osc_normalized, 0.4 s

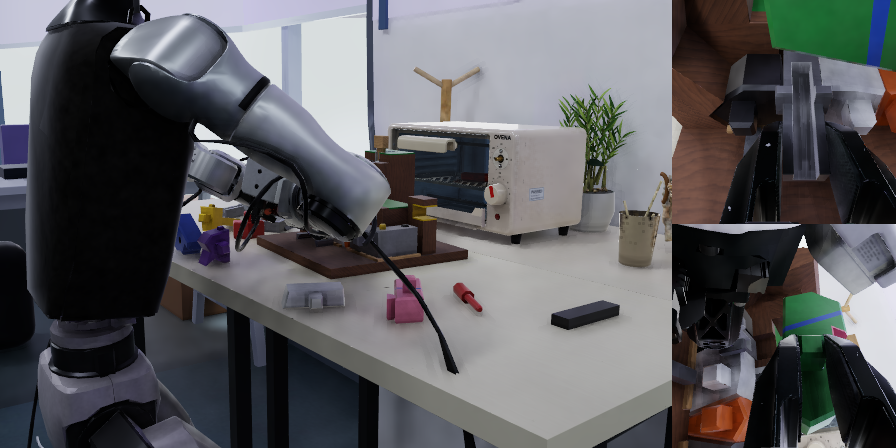R 293 88 112, 57 82 2, 17 -14 97, 14. L 312 128 48, 87 -7 -48, -8 -100 1, 22. Camera -232 -733 236, 55 81 -19, 83 -56 0

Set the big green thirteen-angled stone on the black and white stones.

[0.065, 0.053, -0.059, -0.104, -0.126, 0.092, 1.00, 0.000, 0.000, 0.000, 0.000, 0.000, 0.000, 0.79]
